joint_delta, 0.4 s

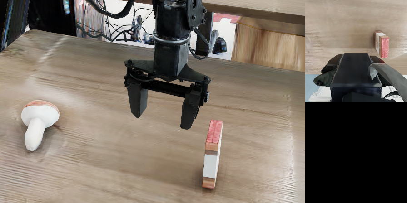R joints -13 13 9 0 73 -14, 316 -75 104, -8 4 -100, 1 -100 -4, 50. Camera -124 -221 435, 78 28 -56, 34 -94 0

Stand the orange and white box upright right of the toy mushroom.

R428552439486464373500
